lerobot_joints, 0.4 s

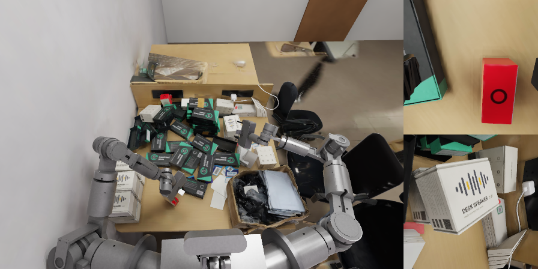R joints -9 51 2 -84 38 55 -9, 733 -250 269, 76 28 -59, 64 -22 73, 96. L joints -33 92 65 -116 -124 21 37, 354 152 125, -6 -14 -99, -81 58 -3, 78. Camera -97 36 1415, 57 -3 -82, -6 -100 0
{"right_j1.pos": -9.2, "right_j2.pos": 51.2, "right_j3.pos": 2.1, "right_j4.pos": -83.8, "right_j5.pos": 38.0, "right_j6.pos": 54.6, "right_j7.pos": -9.5, "right_grip.pos": 100, "left_j1.pos": -32.7, "left_j2.pos": 92.5, "left_j3.pos": 64.9, "left_j4.pos": -115.6, "left_j5.pos": -123.7, "left_j6.pos": 20.8, "left_j7.pos": 36.8, "left_grip.pos": 81}

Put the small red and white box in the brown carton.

{"right_j1.pos": -9.2, "right_j2.pos": 51.2, "right_j3.pos": 2.1, "right_j4.pos": -83.8, "right_j5.pos": 38.0, "right_j6.pos": 54.6, "right_j7.pos": -9.5, "right_grip.pos": 100, "left_j1.pos": -36.7, "left_j2.pos": 97.5, "left_j3.pos": 72.5, "left_j4.pos": -117.8, "left_j5.pos": -149.4, "left_j6.pos": 15.3, "left_j7.pos": 61.7, "left_grip.pos": 81}
